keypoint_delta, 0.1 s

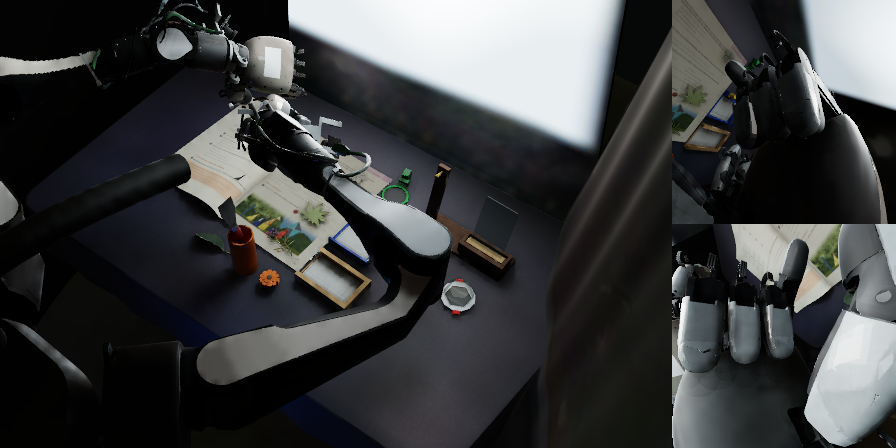R -54 920 849, 22 97 -11, 36 -18 -92, 30, tips 22 96 74, 24 43 81, 9 71 10, 26 66 -2, 39 65 -17. L -125 904 1015, 0 100 0, 98 0 18, 53, tips 36 -102 79, 34 -21 83, 25 -66 19, 40 -65 2, 52 -63 -12. Camera 1119, 0 79 62, 100 0 0

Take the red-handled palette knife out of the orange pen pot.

R475498491490503505507499494i500500500 L500500500496500499504500501t500500500i500500500
